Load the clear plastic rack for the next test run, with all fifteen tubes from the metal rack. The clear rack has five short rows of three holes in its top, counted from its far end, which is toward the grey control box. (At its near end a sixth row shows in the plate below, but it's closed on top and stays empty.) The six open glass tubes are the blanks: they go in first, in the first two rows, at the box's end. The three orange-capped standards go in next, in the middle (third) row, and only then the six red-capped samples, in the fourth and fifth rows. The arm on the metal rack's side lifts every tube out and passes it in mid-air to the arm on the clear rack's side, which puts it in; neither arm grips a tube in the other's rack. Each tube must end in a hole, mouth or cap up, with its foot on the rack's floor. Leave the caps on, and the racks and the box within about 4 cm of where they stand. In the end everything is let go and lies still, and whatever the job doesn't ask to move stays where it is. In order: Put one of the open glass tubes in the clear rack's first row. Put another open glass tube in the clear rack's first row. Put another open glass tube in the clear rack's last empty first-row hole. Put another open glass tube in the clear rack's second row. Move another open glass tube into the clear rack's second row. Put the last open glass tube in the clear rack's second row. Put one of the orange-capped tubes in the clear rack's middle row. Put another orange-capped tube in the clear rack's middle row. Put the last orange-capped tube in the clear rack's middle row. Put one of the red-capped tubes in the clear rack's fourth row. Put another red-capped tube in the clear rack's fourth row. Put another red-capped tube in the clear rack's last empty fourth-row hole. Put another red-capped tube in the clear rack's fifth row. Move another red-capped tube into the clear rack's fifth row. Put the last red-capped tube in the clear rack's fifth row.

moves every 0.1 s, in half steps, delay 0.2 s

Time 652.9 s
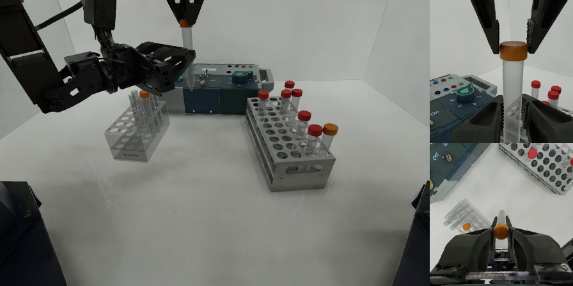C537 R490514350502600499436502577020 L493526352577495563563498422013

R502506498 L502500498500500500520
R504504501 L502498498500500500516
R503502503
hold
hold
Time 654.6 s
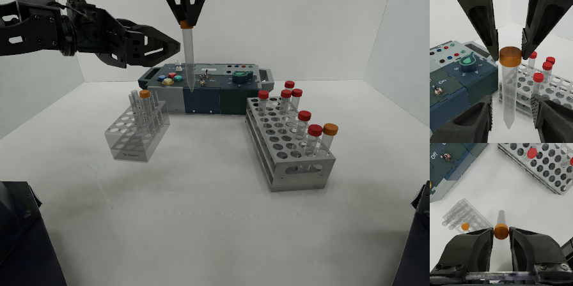C537 R490514350502600498436503577020 L486522345575525561563499422032

L485504494491498510500
L488502497488500516500
L490500500483500521500
L494500509488498518500
L500502516495498513500
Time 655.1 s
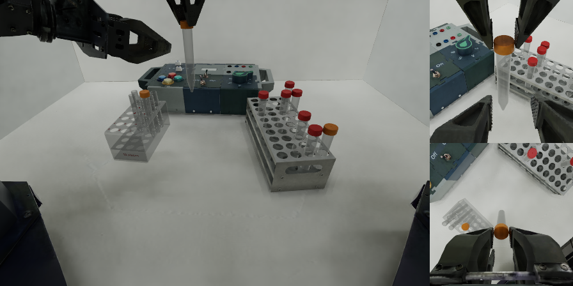C537 R490514350502600498436503577020 L483522342573537557563497422032

L505504513496500507500
L504502511
L502504509
L502502509
L502502511
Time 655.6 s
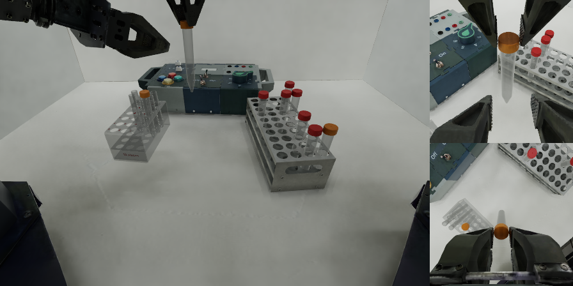C537 R490514350502600498436503577020 L483522343570543557563499422032

L502500511
L501502506
L499500504
hold
hold
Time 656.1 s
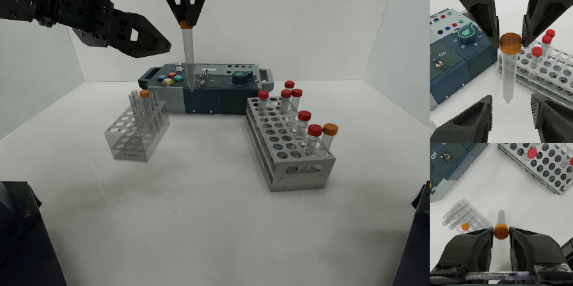C537 R490514350502600498436503577020 L483522343570543557563499423032

hold
hold
L508502508
L517502514498500500500
L537504525496500501500
L556502531
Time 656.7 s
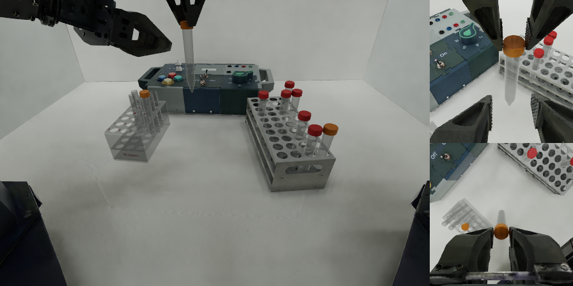C537 R490514350502600498436503577020 L484522346569544557564497424032

L553502529
L539500525
L519498515500500500476
L511498505500502500476
L507496497502502500486
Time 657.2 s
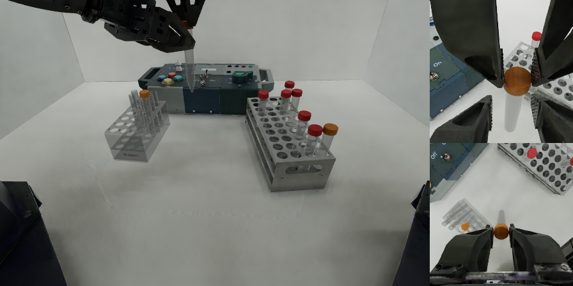C537 R490514350502600498436503577020 L492523351569545556564496424019

L502496498502502498494
L502496498502502498494
L502498498502502500494
R498500500500500500514
R498500500500500500514
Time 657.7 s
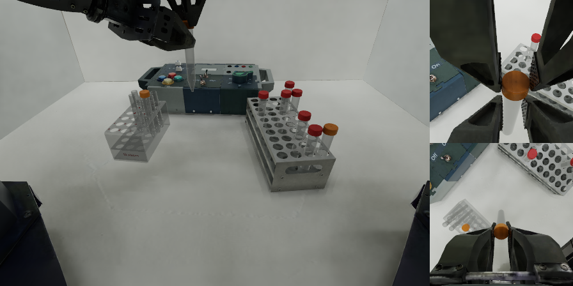C537 R490514350502600498436503577020 L493523351570545556564496423015

R498500498500500500511
hold
hold
hold
hold
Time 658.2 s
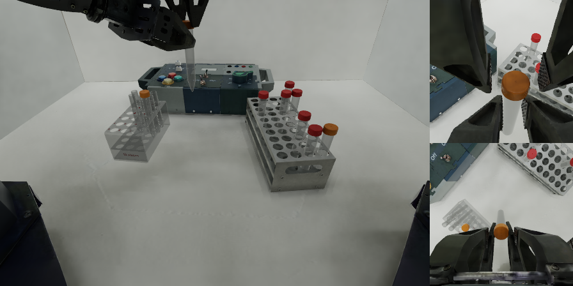C537 R490514350502600498436503577033 L493523351570545556564497423015

R500494502 L495498497
R503488505502500500500 L491498494
R508480512503502503500 L484500496500496498490
R514470522505502505500 L476508497498494500490
R540476511503506503500 L459510501498494500490
R567480501503508503500 L446512504
R580494481502510502500 L440512513
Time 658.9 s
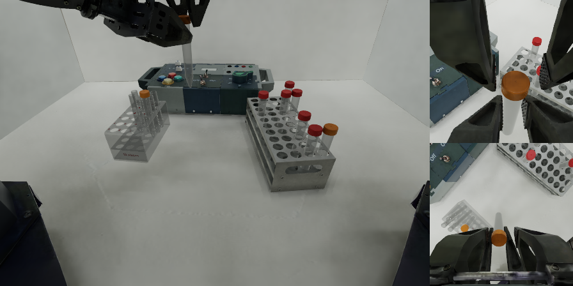C537 R492514350503600498437503577033 L490521351570543557564498423015

R580504471502510502500 L443512516
R578510464502510500500 L449512517
R555506476502508500500 L463514510
R557508474502508500500 L462510512496500499490
R564514470502510500500 L456504514498502498490
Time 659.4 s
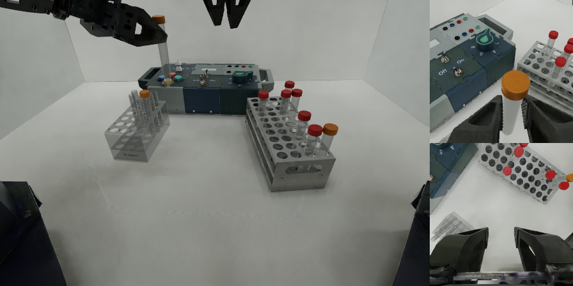C537 R507515345502600498442503581034 L479522355569543559565499424015

R575514466502512502500 L444500522
R559510477502510502500 L457502517
R559514475500510500500 L460502515498502500490
R567518468500510500500 L460500515498504498490
R574522464500512500500 L448500519498504498490
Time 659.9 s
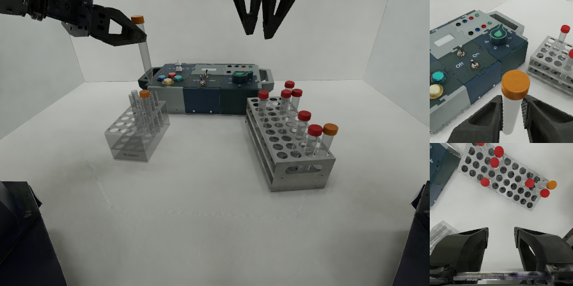C537 R519518338502600499446502584034 L471522358571542557563499422015

R557516474500510500500 L462500516
R558520472500510500500 L471510512
R565524468498510500500 L475520509498502498490
R572528463500512500500 L473524512498504498490
R553522473500510500500 L477518509
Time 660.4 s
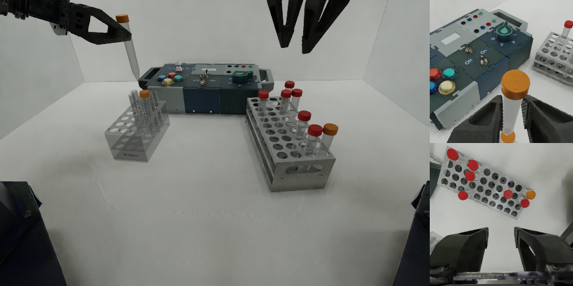C537 R532521330501600499451501587034 L463523361573542555561499421015

R547536476498508498500 L489526504
R547554476498508498500 L497538497
R547562474498510498500 L499546494497500497490
R535544483498506498500 L498536491495498495490
R521542488497506497500 L497530493495498495490
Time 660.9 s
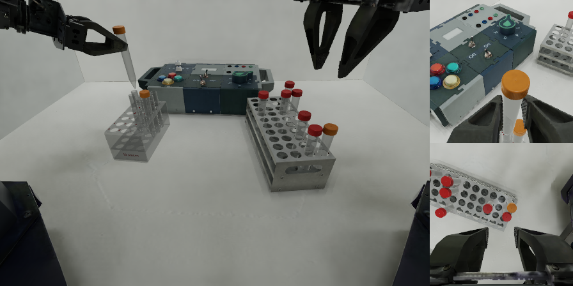C537 R543530324501600499457501590034 L461529362574541553558500419015

R516544493497508497500 L497528493
R513548495497508497500 L499526494
R513544495497508497500 L499526494
R512538494495506497500 L500522492
R511532496495506497500 L500518492
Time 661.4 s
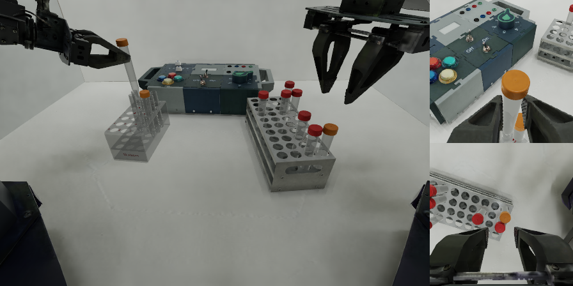C537 R545536323501600499460501592034 L460532363574540553558500419015

R511526496495504497500 L500516492
R509524496497506497500 L499516494
R507524495497508497500 L499516494
R507526495497510497500 L499516494498498500490
R507526497497510497500 L499516494
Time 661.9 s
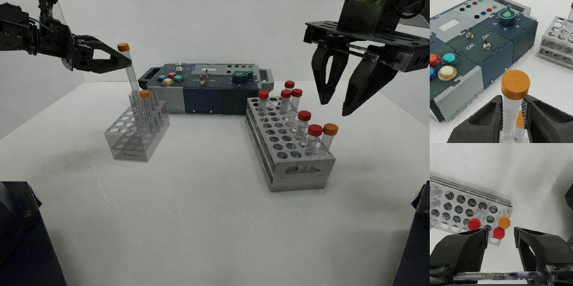C537 R545540323501600499463501593034 L460534363574540553558500419015

R507520495497506497500 L500514492
R507514495 L500512490
R507512495 L500510490494498499490
R509512496 L500510490494498499490
R509510496 L500508490
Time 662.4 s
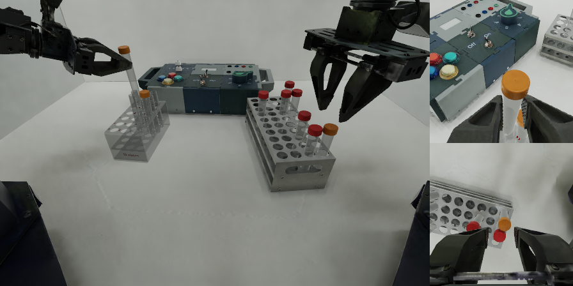C537 R545542323500600499465501594034 L460535363574540554559501419015

R507510495 L500508490
R507508497 L500506492
R504504499 L499504496
hold
hold
hold
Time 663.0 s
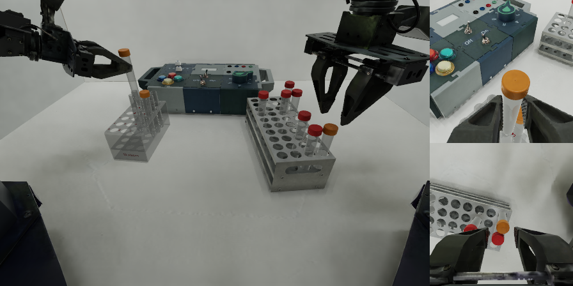C537 R546543322502600498466503594034 L460536362574541553559499419015

hold
R500502500 L498508498
R500504500 L497514495496500499490
R498506500 L499528496
R500506500 L501540494
R500508500 L503552495
R500510500 L503562497500502502490
